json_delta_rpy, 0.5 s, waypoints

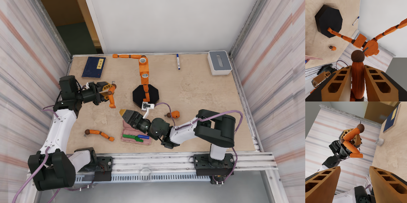R 180 127 222, 54 84 11, 28 -6 -96, 62. L 289 189 257, 48 -83 -28, 56 5 82, 24. Camera -171 4 939, 50 -1 -87, -2 -100 0

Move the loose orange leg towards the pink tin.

{"right": {"position": {"x": 19.0, "y": 29.5, "z": 1.2}, "rotation": {"roll": -0.6, "pitch": -0.5, "yaw": -0.6}, "grip": 0.65}, "left": {"position": {"x": -0.9, "y": 0.3, "z": 3.5}, "rotation": {"roll": -0.3, "pitch": -1.4, "yaw": -0.3}, "grip": 0.00}}
